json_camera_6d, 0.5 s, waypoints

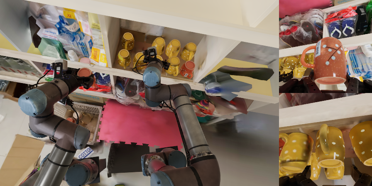R 109 -203 949, 19 -45 87, -95 -31 4, 87. L -257 -94 761, 27 -42 87, -91 -41 8, 64. Camera 920, 7 -35 -94
{"right": {"position": [0.109, -0.203, 0.949], "rotation": [-0.254, 0.834, 0.490, -0.948, -0.314, 0.044], "gripper": 0.087}, "left": {"position": [-0.257, -0.094, 0.761], "rotation": [-0.325, 0.806, 0.495, -0.908, -0.413, 0.076], "gripper": 0.064}}

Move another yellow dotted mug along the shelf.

{"right": {"position": [0.111, -0.205, 0.977], "rotation": [-0.254, 0.834, 0.490, -0.948, -0.315, 0.044], "gripper": 0.087}, "left": {"position": [-0.257, -0.094, 0.761], "rotation": [-0.325, 0.806, 0.495, -0.908, -0.412, 0.076], "gripper": 0.024}}
